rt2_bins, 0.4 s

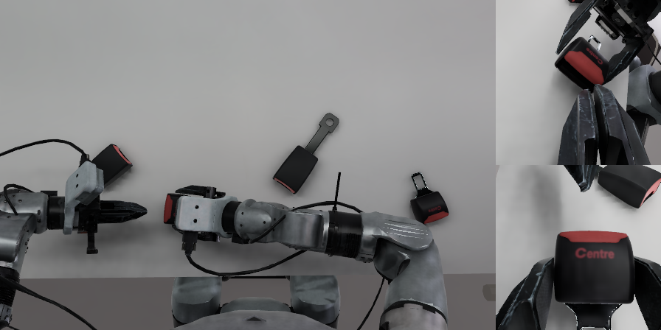R 180 123 45, 12 84 -53, 99 -12 3, 52. L 176 180 77, 1 -90 -43, -80 -27 54, 0. Camera 167 1 721, 13 1 -99, -1 -100 -1

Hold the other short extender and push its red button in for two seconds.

0 128 128 129 131 127 130 221 128 127 127 128 128 128 255
